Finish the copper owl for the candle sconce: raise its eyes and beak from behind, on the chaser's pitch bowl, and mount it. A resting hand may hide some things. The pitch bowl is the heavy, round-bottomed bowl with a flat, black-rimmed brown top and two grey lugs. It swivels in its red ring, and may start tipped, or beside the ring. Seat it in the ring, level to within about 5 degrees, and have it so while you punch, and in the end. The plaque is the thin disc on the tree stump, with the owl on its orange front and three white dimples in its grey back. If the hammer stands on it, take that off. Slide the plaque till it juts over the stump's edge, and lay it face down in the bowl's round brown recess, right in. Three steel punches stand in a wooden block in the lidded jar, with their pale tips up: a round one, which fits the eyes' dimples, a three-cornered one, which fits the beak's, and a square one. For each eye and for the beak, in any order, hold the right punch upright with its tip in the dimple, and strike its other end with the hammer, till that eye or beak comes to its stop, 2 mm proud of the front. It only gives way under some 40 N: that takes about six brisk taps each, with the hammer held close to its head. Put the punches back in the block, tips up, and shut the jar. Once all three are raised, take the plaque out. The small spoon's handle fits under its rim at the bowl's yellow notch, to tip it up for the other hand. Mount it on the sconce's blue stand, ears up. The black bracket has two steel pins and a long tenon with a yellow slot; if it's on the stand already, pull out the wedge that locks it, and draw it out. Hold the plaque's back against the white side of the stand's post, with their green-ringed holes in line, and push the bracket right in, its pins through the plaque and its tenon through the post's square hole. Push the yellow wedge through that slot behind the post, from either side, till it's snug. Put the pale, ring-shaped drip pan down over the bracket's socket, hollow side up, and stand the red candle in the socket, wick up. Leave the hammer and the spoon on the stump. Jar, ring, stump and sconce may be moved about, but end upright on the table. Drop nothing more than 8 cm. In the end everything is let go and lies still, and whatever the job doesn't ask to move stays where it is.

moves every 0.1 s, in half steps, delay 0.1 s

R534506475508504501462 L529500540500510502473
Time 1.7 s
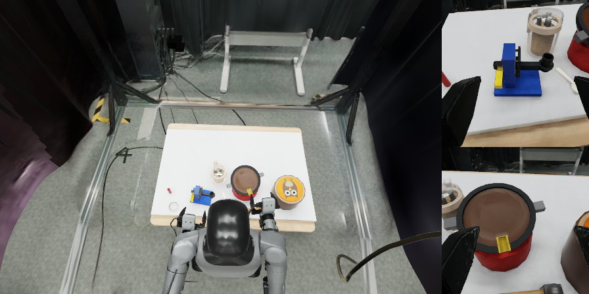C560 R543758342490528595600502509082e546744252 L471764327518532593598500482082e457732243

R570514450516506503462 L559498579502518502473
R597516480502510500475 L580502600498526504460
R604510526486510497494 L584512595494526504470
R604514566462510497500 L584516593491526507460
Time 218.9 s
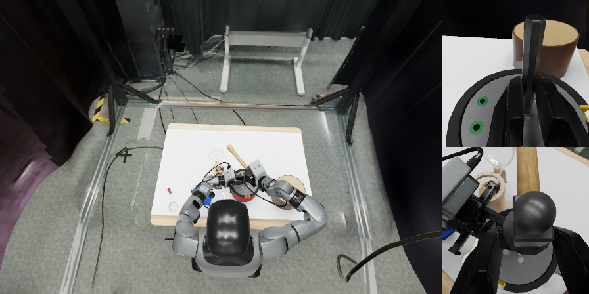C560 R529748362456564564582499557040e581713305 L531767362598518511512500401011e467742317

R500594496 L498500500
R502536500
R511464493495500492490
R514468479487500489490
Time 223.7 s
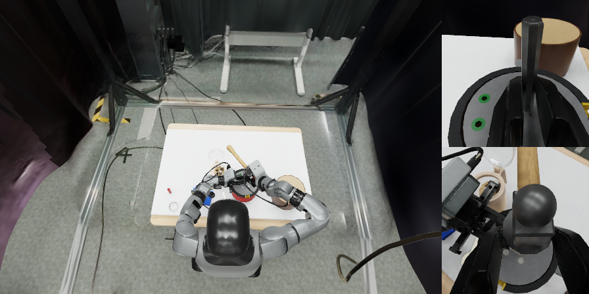C560 R529748362456563564582499558040e581710305 L530768362598518512512501401011e468742317

R502504496
R502502498
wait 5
R516476499504500504490
R528448500509500507490
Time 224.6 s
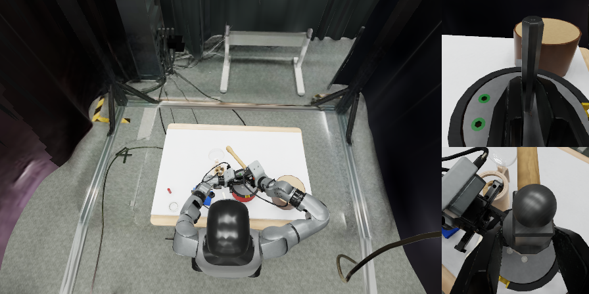C560 R529747361455564563581499558040e582708304 L530768362598518512512501401011e467742317

R552464502511504507490 L500482500
R558492499511506509490 L500464498
R570520498508506505490 L504446498
R547506506510504503490 L504458500
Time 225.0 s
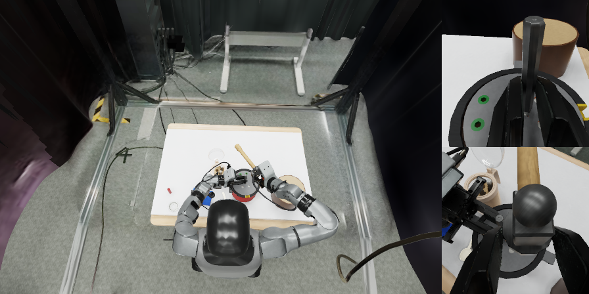C560 R539745360456561566584501554040e585704297 L530765361597520511511500401011e465743316

R543504509510502505490 L506474502
R559514507508506503490 L502488504
R583528503506510502490 L498490506
R563520505506508502490 L498490504
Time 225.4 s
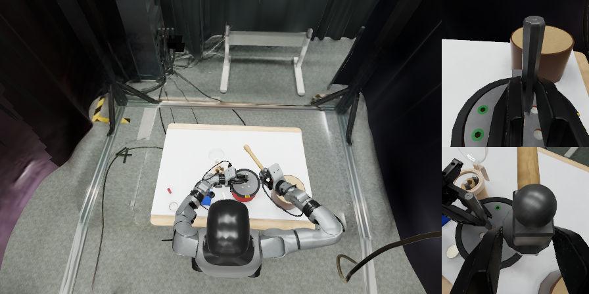C560 R550748360458557570586501551040e586702291 L531762361597520510511500401011e463742316

R560522501506506502490 L498490504
R566528499504508500490 L498490506
R582538495502510498490 L498492506
R566528499500508498490 L498492506
